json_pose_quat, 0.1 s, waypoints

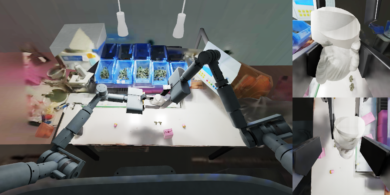R 503 -115 230, 0 41 -91, 100 -2 -1, 70. L 512 -82 184, -1 -97 -23, -100 1 1, 46. Base. Head -2 54. Camera 77 -3 853, 58 -2 -81, -3 -100 0
{"right": {"position": [0.503, -0.115, 0.230], "rotation": [0.150, -0.698, -0.684, -0.150], "gripper": 0.070}, "left": {"position": [0.512, -0.082, 0.184], "rotation": [0.442, 0.554, -0.556, 0.435], "gripper": 0.046}, "base": [0.000, 0.000, 0.000], "head": [-0.030, 0.947]}

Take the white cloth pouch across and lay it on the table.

{"right": {"position": [0.500, -0.120, 0.237], "rotation": [0.153, -0.697, -0.685, -0.150]}, "left": {"position": [0.512, -0.079, 0.181], "rotation": [0.437, 0.554, -0.560, 0.434], "gripper": 0.000}}
